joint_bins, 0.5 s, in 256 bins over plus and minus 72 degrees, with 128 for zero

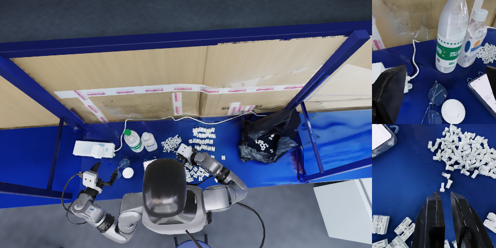R joints -19 -35 33 -28 24 52 16, 235 -26 34, 38 63 -68, 85 -52 -1, 11. L joints 17 20 75 -39 -21 46 -80, 163 281 181, 89 -36 -29, -37 -93 4, 80. Camera -34 -40 1026, 40 -2 -91, -7 -100 0

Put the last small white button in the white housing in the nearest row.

132 134 131 130 125 127 120 33 128 128 128 128 128 128 128 255
